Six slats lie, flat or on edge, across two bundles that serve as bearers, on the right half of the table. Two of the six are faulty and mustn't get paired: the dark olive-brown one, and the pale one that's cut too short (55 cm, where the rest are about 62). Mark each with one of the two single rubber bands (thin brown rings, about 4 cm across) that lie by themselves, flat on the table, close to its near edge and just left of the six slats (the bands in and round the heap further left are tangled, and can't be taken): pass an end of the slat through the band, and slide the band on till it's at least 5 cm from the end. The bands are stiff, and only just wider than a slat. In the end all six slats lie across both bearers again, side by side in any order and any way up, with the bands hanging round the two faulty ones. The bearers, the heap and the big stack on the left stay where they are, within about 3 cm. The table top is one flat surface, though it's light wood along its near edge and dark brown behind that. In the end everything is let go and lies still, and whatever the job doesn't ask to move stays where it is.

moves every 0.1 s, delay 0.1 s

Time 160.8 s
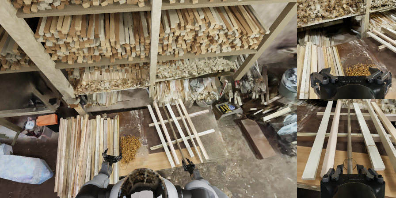C561 R581870310478564573596500529037e621744213 L443822320512559580598504482102e414744177

R498501507
R499501506
R500501503
R500501500
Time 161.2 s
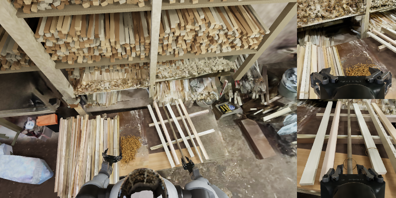C561 R581870312478564573596500529037e620745214 L443822320512559580598504482102e414744177

hold
hold
R500501499500500500514
R501500500500500500514
R500500500500500500511
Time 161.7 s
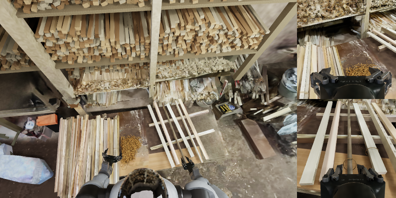C561 R581870312478564573596500529047e620745214 L443822320512559580598504482102e414744177

hold
hold
hold
hold
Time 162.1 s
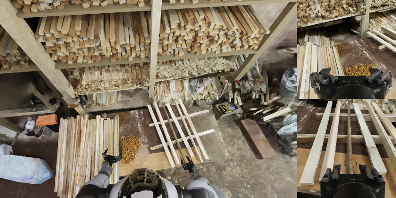C561 R581870312478564573596500529050e621744214 L443822320512559580598504482102e414744177

R501493498
R501486496
R502476497
R500469498
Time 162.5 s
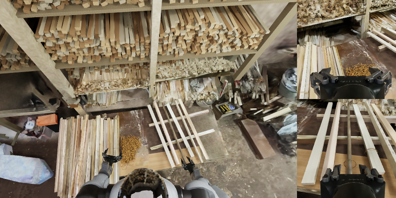C561 R581867310478564573596500529050e623741214 L443822320512559580598504482102e414744177

R502463490
R503461481
R504461476
R503460477
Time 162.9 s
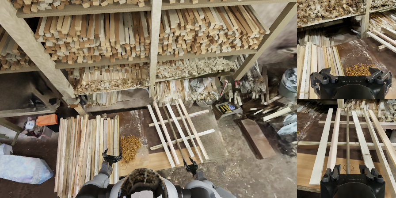C561 R584851304479564574596500528050e631726214 L443822320512559580598504482102e414744177

R501476486
R498492495e502492498
Re498501495
hold
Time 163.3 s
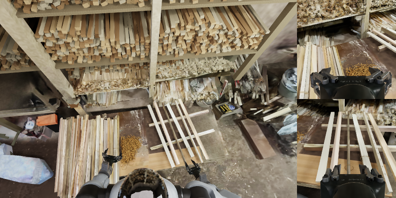C561 R584845301478564573596500529050e634718215 L443822320512559580598504482102e414744177

hold
hold
hold
hold
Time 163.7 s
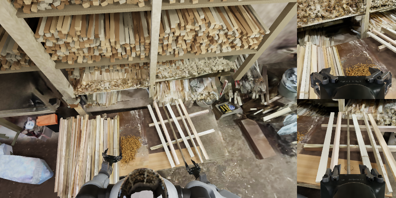C561 R584845301478564573596500529050e634718215 L443822320512559580598504482102e414744177

hold
hold
hold
hold
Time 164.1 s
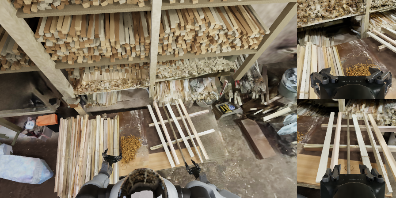C561 R584845301478564573596500529050e634718215 L443822320512559580598504482102e414744177

hold
hold
hold
hold
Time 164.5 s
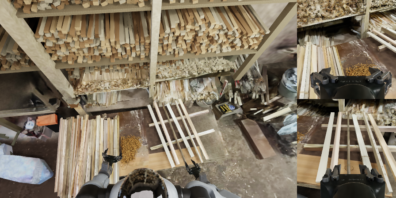C561 R584845301478564573596500529050e634718215 L443822320512559580598504482102e414744177

done
